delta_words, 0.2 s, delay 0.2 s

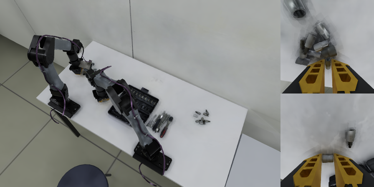R -228 1023 585, -2 100 2, 94 1 34, 23. L -416 1023 801, 2 100 -3, -12 -3 -99, 11. Camera 1035, 0 85 52, 100 0 0

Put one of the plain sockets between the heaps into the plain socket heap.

R left 8 up 25 away 9 tipaway 4 ccw 1 tipleft 3 open 15 L left 1 up 33 away 18 tipaway 8 ccw 1 open 11
